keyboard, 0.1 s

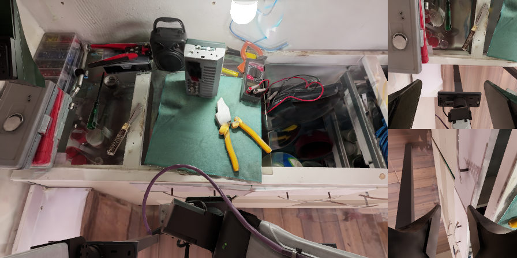R 56 573 34, -14 95 29, 1 -29 96, 38. L -282 262 201, 0 89 46, 100 -1 2, 87. Camera 568, 0 91 41, 100 0 0

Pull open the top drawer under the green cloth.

R> a3 f8 w1 x3
